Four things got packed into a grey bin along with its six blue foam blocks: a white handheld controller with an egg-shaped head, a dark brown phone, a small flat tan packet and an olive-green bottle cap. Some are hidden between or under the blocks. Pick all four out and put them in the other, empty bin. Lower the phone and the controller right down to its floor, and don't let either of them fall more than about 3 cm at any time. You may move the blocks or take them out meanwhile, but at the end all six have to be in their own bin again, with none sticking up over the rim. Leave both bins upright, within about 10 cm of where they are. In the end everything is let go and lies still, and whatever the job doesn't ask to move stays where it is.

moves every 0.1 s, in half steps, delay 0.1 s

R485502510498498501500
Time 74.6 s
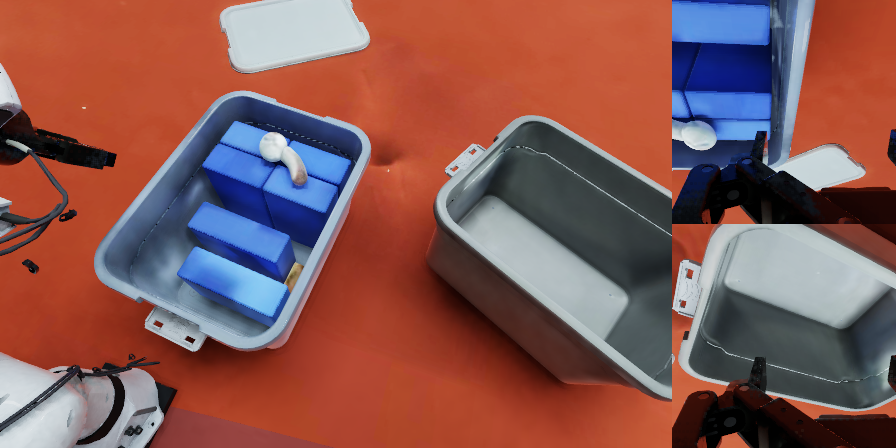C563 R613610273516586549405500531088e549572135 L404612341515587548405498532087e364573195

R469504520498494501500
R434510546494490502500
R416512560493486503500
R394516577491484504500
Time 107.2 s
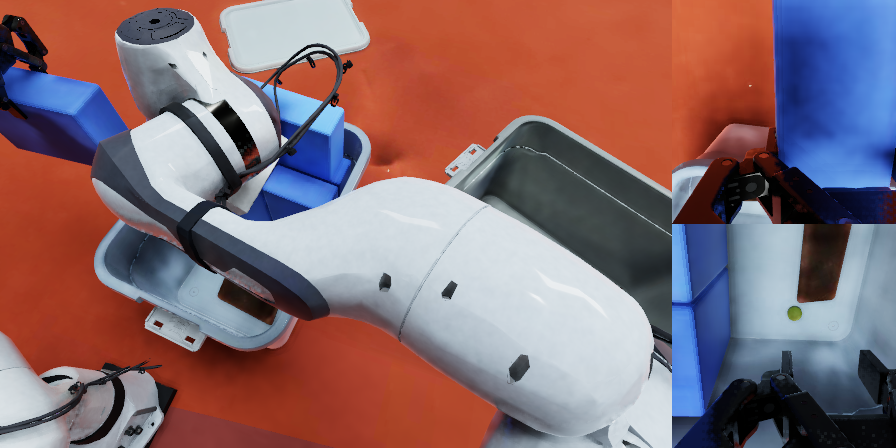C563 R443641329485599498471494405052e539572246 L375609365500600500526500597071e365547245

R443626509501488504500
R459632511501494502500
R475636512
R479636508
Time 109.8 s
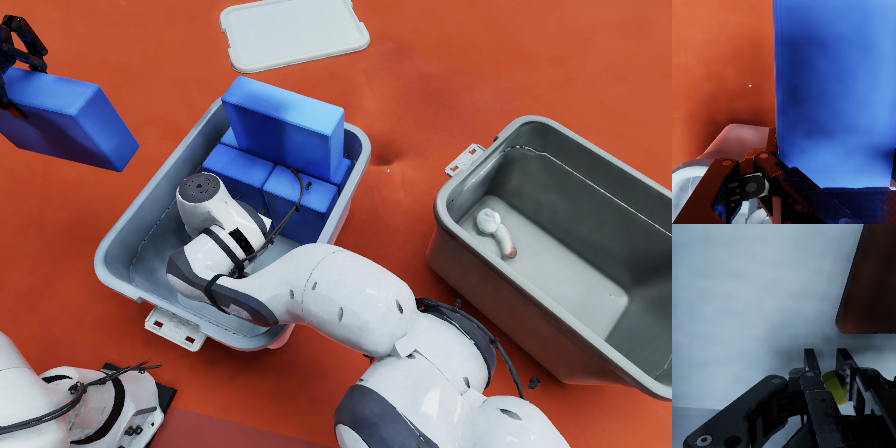C563 R426712332482598498478494403015e523612257 L375609365500600500526500597071e365547245

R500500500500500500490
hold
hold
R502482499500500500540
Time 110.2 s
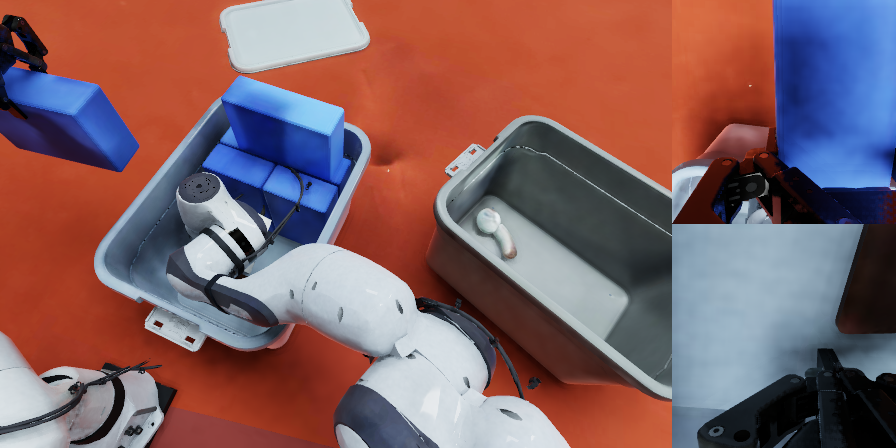C563 R426712332482598498478494403000e523611257 L375609365500600500526500597071e365547245

R504466499500500500540
R509436496500500500540
R512420493498500501540
R511430494498500501530
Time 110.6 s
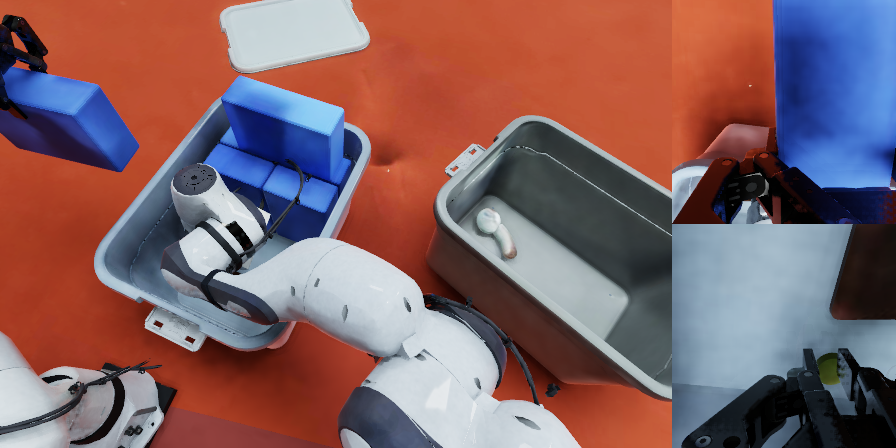C563 R427703332482598499479495402026e525606257 L375609365500600500526500597071e365547245

R508452493498500501521
R502486495498500501512
R500498496
hold
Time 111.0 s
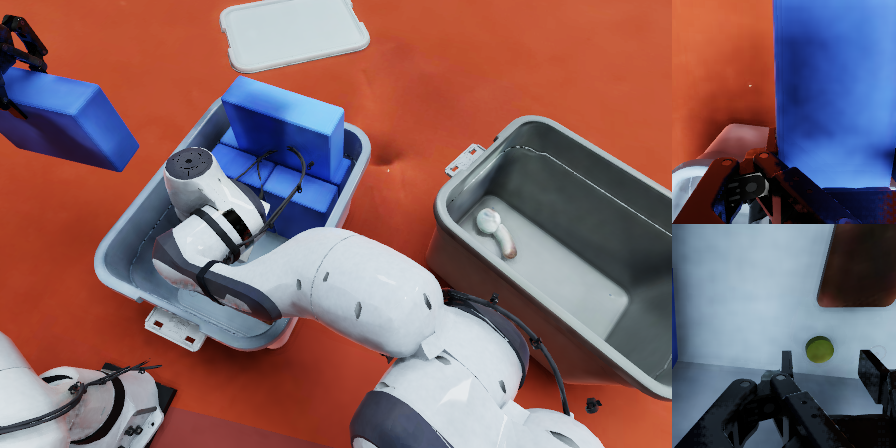C563 R428694332482598498479494403052e527599256 L375609365500600500526500597071e365547245

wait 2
R490512495500494504500
R478522493502488510500
R461544493505480518500
R451556491505474524500
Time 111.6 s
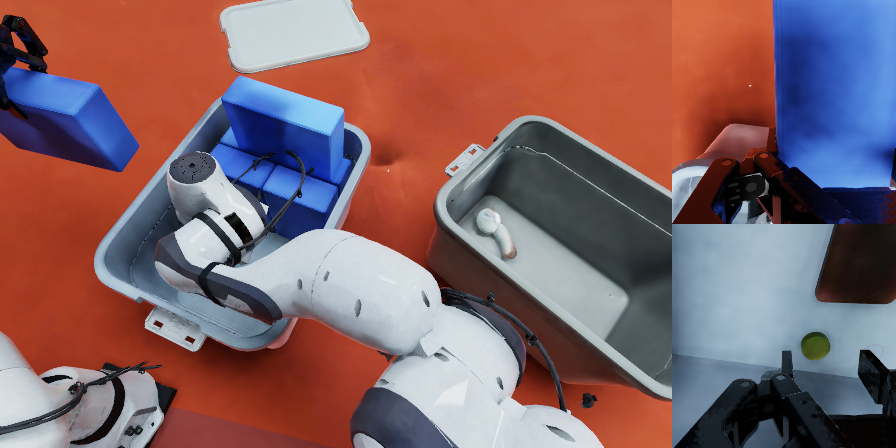C563 R425697331478597497485494401052e527601257 L375609365500600500526500597071e365547245

R462560495502482516500
R480558503501494508500
R488538507
R489528504
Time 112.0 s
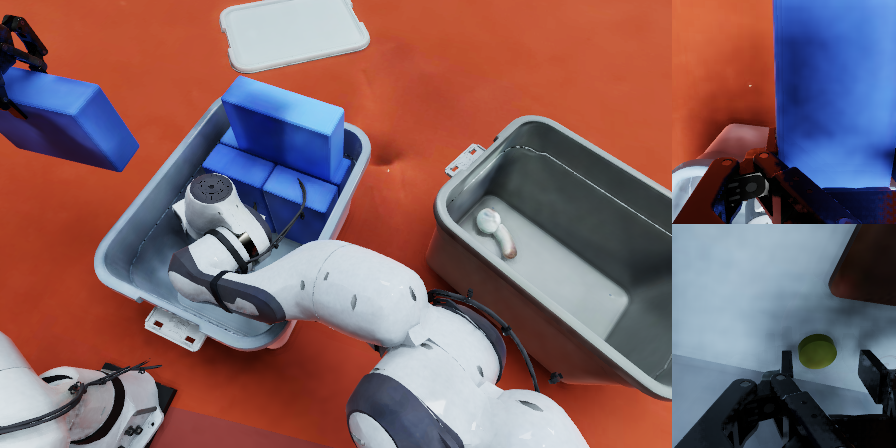C563 R419709330468595496496494400052e526610259 L375609365500600500526500597071e365547245

R496512506502500499460
R500502504500500500460
R501498502499500498460
R500500500499498498461
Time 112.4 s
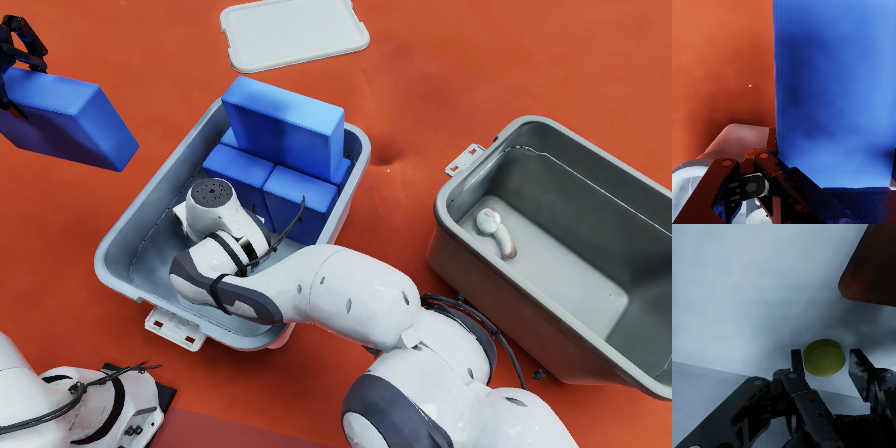C563 R418712330468595496496494400034e525613259 L375609365500600500526500597071e365547245

R498500501500500500471
R498500501500500500471
R500500500500500500471
hold
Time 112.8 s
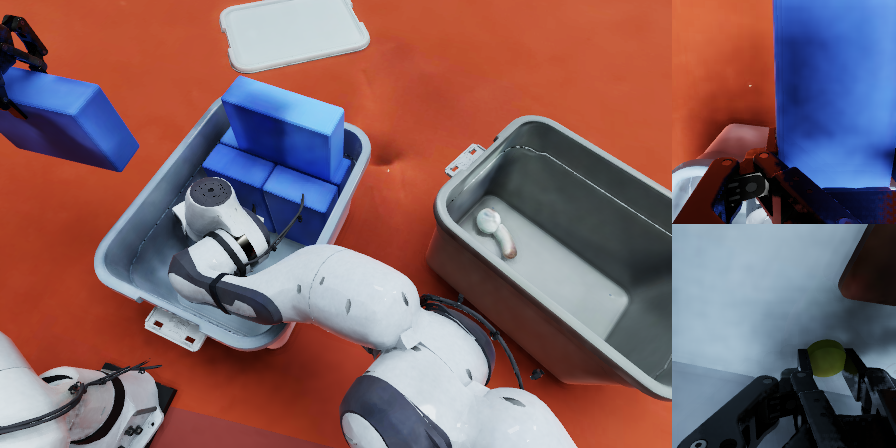C563 R418712330469595496496494400029e525613259 L375609365500600500526500597071e365547245

hold
R504486499
R506472498
R512440493
R518420491
R523400487
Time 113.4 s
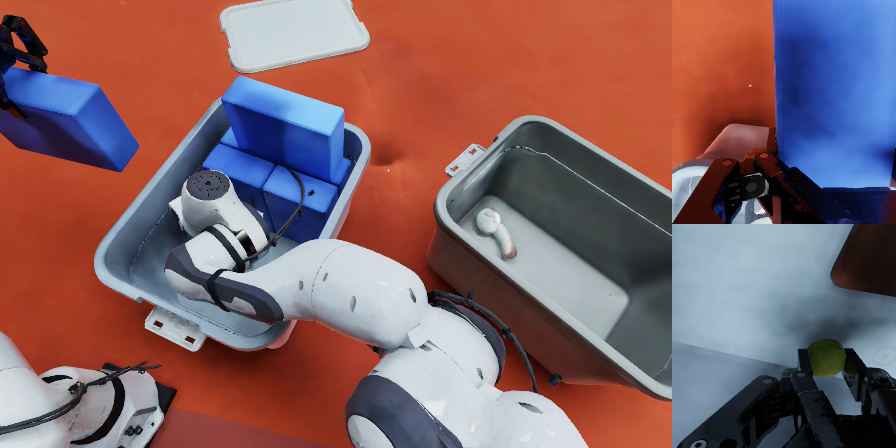C563 R419704330469595496496495400029e527607258 L375609365500600500526500597071e365547245

R523394487
R524382484
R527372486
R532366483
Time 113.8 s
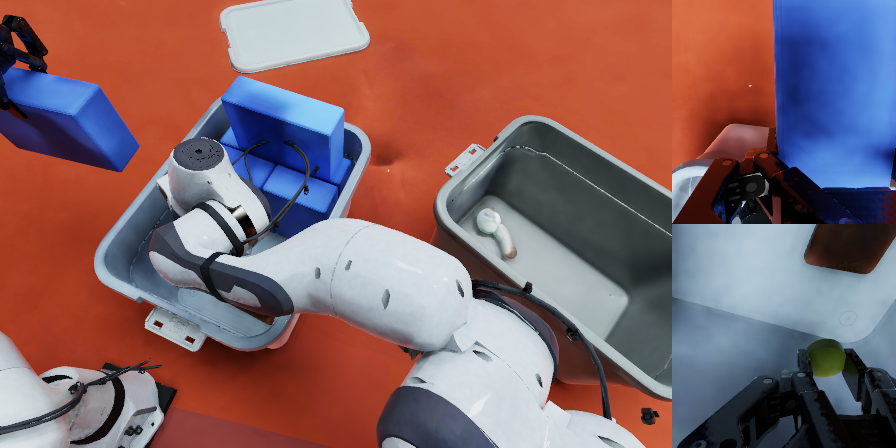C563 R423680328469595496496495400029e533590255 L375609365500600500526500597071e365547245

R533366485
R544374487
R554376490
R579390494
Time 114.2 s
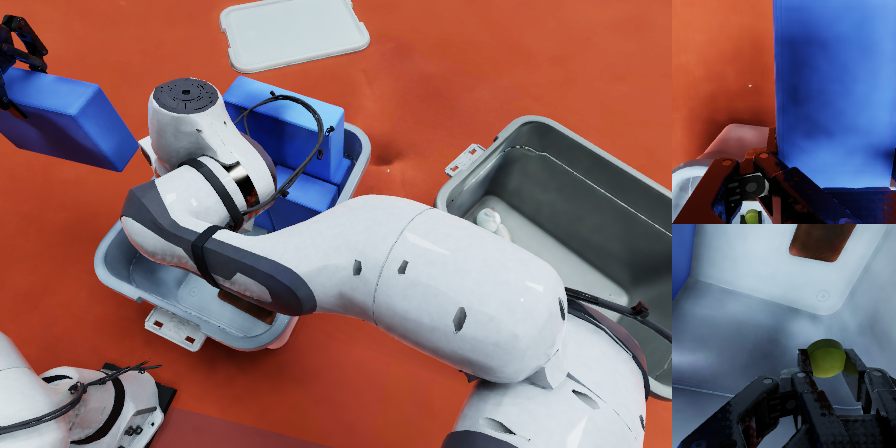C563 R431652326469595496496495400029e541575249 L375609365500600500526500597071e365547245

R593398497
R614424502
R624440504500498500490
R633466507
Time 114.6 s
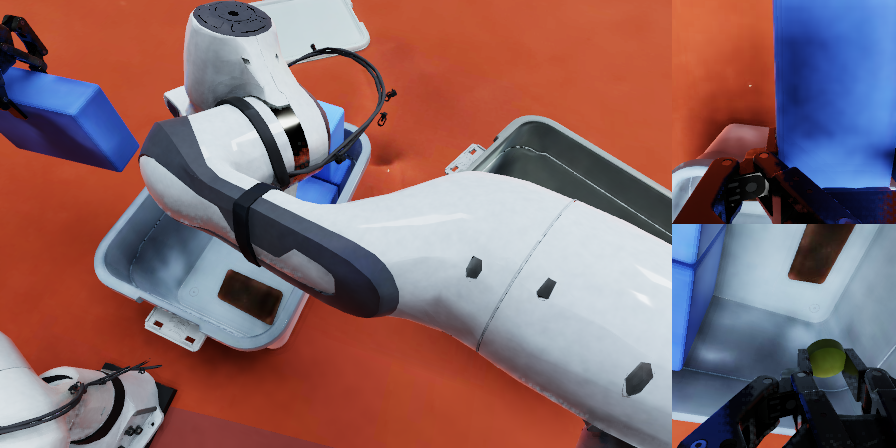C563 R452632327469595496496495400029e552562240 L375609365500600500526500597071e365547245

R634480509501496502490
R637494512
R637500512
R635502513
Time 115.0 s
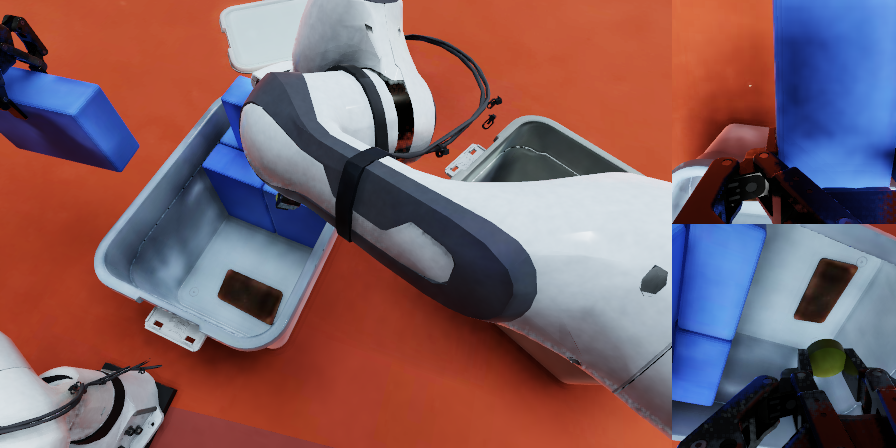C563 R480628330469595496498495400029e562553230 L375609365500600500526500597071e365547245

R635500513
R636500515500498500490
R636500515
R634502515498496501490
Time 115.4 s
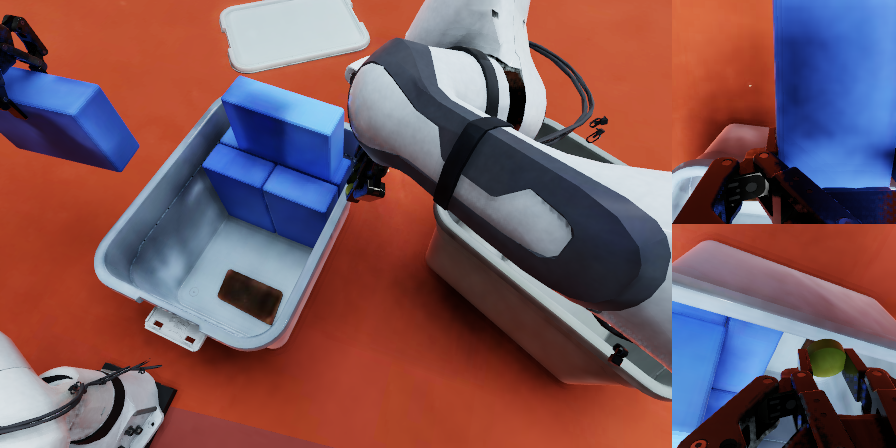C563 R509628334469595496498495400029e567550223 L375609365500600500526500597071e365547245

R636502515
R637500516
R636498515
R632502514
